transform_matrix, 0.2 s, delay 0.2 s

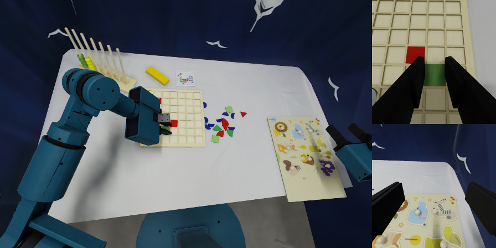R 378 -429 129, 93 -2 -37, -2 -100 -1, 72. L 457 101 29, -5 -57 -82, -100 8 0, 23. Camera 255 131 583, 35 -16 -92, -12 -99 12
right matrix: 0.368 -0.021 0.929 0.378 -0.015 -1.000 -0.017 -0.429 0.930 -0.008 -0.369 0.129; gripper: 0.072
left matrix: -0.065 -0.997 -0.048 0.457 -0.817 0.081 -0.571 0.101 0.573 0.002 -0.820 0.029; gripper: 0.023

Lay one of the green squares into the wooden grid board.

right matrix: 0.368 -0.020 0.930 0.378 -0.015 -1.000 -0.016 -0.429 0.930 -0.009 -0.368 0.129
left matrix: -0.065 -0.997 -0.049 0.456 -0.818 0.082 -0.570 0.102 0.572 0.003 -0.820 0.022; gripper: 0.021
